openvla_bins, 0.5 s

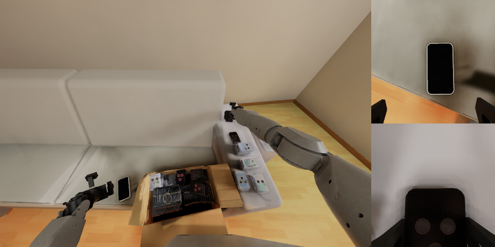R 373 -59 1015, 5 10 99, 100 8 -6, 59. L -458 369 656, -18 22 96, 93 -27 24, 89. Base. Camera 971, 0 -66 -75

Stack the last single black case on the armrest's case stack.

129 120 111 125 129 126 77 128 128 128 128 128 128 252 128 128 128
